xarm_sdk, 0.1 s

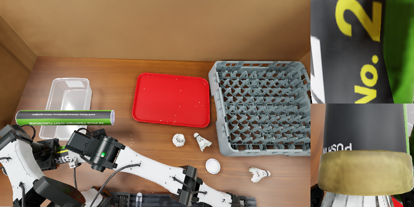R 198 269 191, 26 35 -90, 88 30 37, 80. L 161 449 134, 0 -7 -100, 98 19 -2, 68. Camera 75 54 891, 41 0 -91, 3 -100 1
right.set_servo_cartesian([198.5, 269.3, 191.3, 157.6, -13.0, 114.0])
right.set_gripper_position(730)
left.set_servo_cartesian([161.3, 449.1, 134.5, -179.0, 3.6, 101.0])
left.set_gripper_position(624)

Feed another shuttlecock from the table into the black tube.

right.set_servo_cartesian([197.8, 267.4, 199.1, 157.1, -13.8, 114.6])
right.set_gripper_position(764)
left.set_servo_cartesian([161.3, 449.1, 134.5, -179.1, 3.6, 101.0])
left.set_gripper_position(251)
